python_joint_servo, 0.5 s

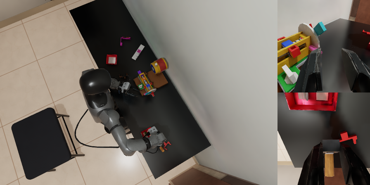R joints -55 -100 78 4 7 -5 55, 199 -371 80, 0 -14 -99, 100 6 -1, 22. L joints 3 29 -36 -44 -12 24 1, 219 -32 126, 68 -72 -13, -73 -69 0, 29. Camera 87 -322 1257, 12 25 -96, 90 -44 0
right.servo_j([-0.961, -1.744, 1.357, 0.077, 0.126, -0.079, 0.960])
right.gripper.move(0.022)
left.servo_j([0.049, 0.513, -0.626, -0.760, -0.213, 0.424, 0.022])
left.gripper.move(0.029)

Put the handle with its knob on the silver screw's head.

right.servo_j([-1.008, -1.689, 1.315, 0.094, 0.225, -0.088, 1.030])
right.gripper.move(0.000)
